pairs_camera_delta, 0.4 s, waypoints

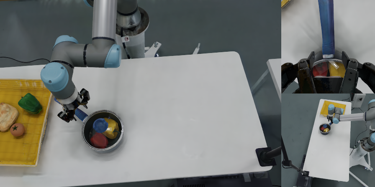R -250 78 969, 2 44 90, 60 -72 34, 63. Camera 1020, -2 -44 -90

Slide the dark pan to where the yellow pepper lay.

position x=+2 y=+22 z=+46 rotation rx=+0.3 ry=+0.0 rz=+0.0 grip=+1
